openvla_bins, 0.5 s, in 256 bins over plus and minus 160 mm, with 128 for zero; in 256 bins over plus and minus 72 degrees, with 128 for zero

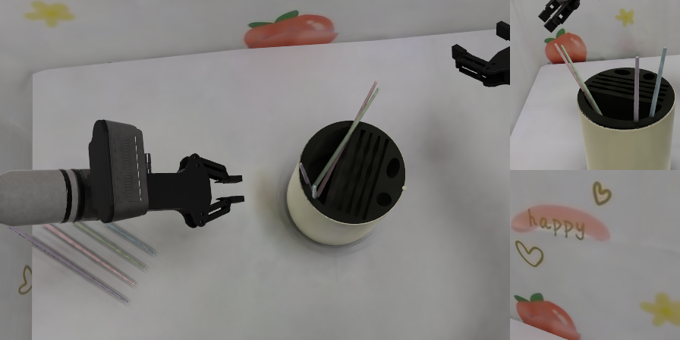R 297 -164 699, -38 -57 73, 88 -46 10, 62. L -30 25 701, 81 -1 59, 11 99 -13, 19. Camera 902, 0 -23 -97

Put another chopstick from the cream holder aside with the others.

128 128 128 128 128 128 255 136 140 83 125 148 112 82
